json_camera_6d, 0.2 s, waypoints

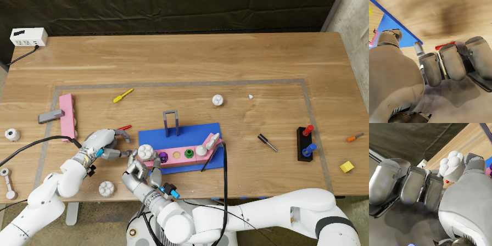R -123 96 947, 13 -90 41, 99 13 -4, 46, tips -68 -137 229, -65 -196 230, -31 -146 129, -10 -149 126, 9 -156 117. L -199 85 1058, 53 33 78, -19 -85 49, 28, tips -51 146 218, -50 184 219, -20 149 122, 1 151 118, 20 157 110. Camera 1036, 0 -42 -91
{"right": {"position": [-0.123, 0.096, 0.947], "rotation": [0.014, -0.415, -0.910, 0.991, 0.125, -0.042], "gripper": 0.046, "thumb": [-0.068, -0.137, 0.229], "index": [-0.065, -0.196, 0.230], "middle": [-0.031, -0.146, 0.129], "ring": [-0.010, -0.149, 0.126], "little": [0.009, -0.156, 0.117]}, "left": {"position": [-0.199, 0.085, 1.058], "rotation": [-0.823, 0.414, 0.390, -0.193, -0.848, 0.494], "gripper": 0.028, "thumb": [-0.051, 0.146, 0.218], "index": [-0.050, 0.184, 0.219], "middle": [-0.020, 0.149, 0.122], "ring": [0.001, 0.151, 0.118], "little": [0.020, 0.157, 0.110]}}

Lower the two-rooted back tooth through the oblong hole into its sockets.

{"right": {"position": [-0.124, 0.099, 0.954], "rotation": [0.013, -0.415, -0.910, 0.991, 0.124, -0.042], "gripper": 0.000, "thumb": [-0.068, -0.137, 0.229], "index": [-0.065, -0.196, 0.230], "middle": [-0.031, -0.146, 0.129], "ring": [-0.010, -0.149, 0.126], "little": [0.009, -0.156, 0.117]}, "left": {"position": [-0.199, 0.085, 1.058], "rotation": [-0.823, 0.415, 0.389, -0.193, -0.847, 0.495], "gripper": 0.030, "thumb": [-0.051, 0.147, 0.218], "index": [-0.050, 0.183, 0.219], "middle": [-0.020, 0.149, 0.122], "ring": [0.001, 0.151, 0.118], "little": [0.020, 0.157, 0.110]}}
